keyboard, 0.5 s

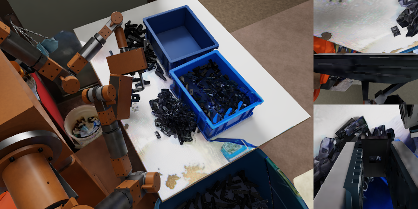R -89 851 546, 41 78 48, 9 -55 83, 13. L -102 895 622, 24 63 -74, 96 -28 6, 76. Camera 988, 0 86 52, 100 0 0

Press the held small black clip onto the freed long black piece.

R> a8 r7 w18 k6 q6 l8 x6 L> a4 r1 s2 k5 q9 j5 x16
